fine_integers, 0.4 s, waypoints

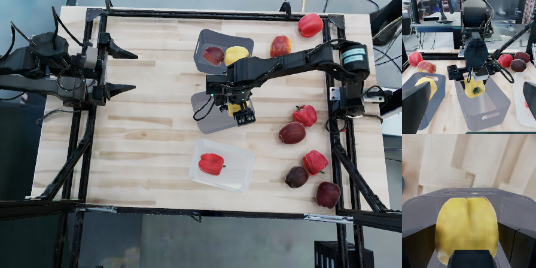R -5 -82 60, -1 -1 -100, -96 -29 1, 69. L 2 221 281, 1 -99 -17, -100 -1 0, 80. Camera -309 25 959, 21 1 -98, 3 -100 0
-457,-8161,5985,25154,-18575,53,6860,234,22144,28077,13354,-13300,11344,7990

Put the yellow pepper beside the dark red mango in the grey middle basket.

-463,-8206,5070,25133,-18625,52,2779,223,22131,28098,13354,-13292,11335,8038
